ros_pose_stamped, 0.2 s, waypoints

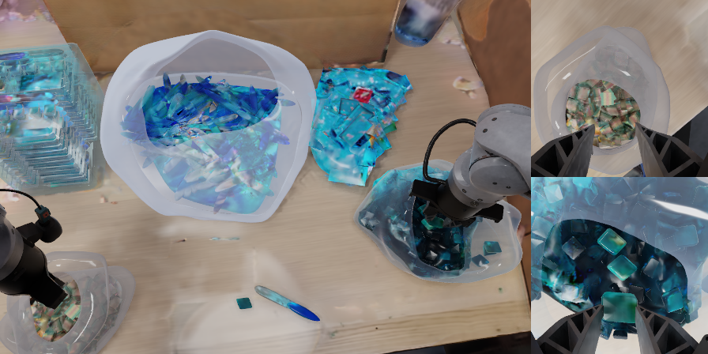R 354 -356 103, 1 0 -100, -46 -89 0, 21. L 307 279 175, 0 0 -100, -68 -73 0, 30. Camera 97 -15 843, 46 -7 -88, -14 -99 0
right_pose: {position: {x: 0.3543, y: -0.3564, z: 0.1031}, orientation: {x: -0.971, y: 0.238, z: -0.005, w: 0.001}}
right_gripper: {position: 0.0207}
left_pose: {position: {x: 0.3071, y: 0.2792, z: 0.1747}, orientation: {x: 0.931, y: -0.364, z: 0.002, w: 0.001}}
left_gripper: {position: 0.0297}

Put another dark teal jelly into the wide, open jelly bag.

right_pose: {position: {x: 0.3541, y: -0.3575, z: 0.0877}, orientation: {x: -0.971, y: 0.237, z: -0.003, w: -0.002}}
right_gripper: {position: 0.0197}
left_pose: {position: {x: 0.3073, y: 0.2791, z: 0.1748}, orientation: {x: 0.931, y: -0.365, z: 0.002, w: 0.001}}
left_gripper: {position: 0.0294}
